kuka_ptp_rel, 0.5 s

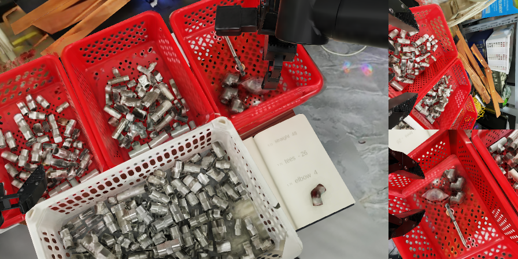R joints -101 -27 117 -82 -50 56 43, 522 -194 86, 1 -1 -100, 97 -24 1, 37. L joints 17 11 28 -153 -12 72 -56, 382 322 183, 79 -26 -56, -31 -95 0, 82. Camera 164 31 806, 33 -5 -94, -16 -99 0

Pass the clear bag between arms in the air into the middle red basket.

R: PTP_REL {A1 1.01, A2 0.21, A3 1.95, A4 1.12, A5 3.31, A6 -5.70, A7 1.53}
R: GRIP(38.5)
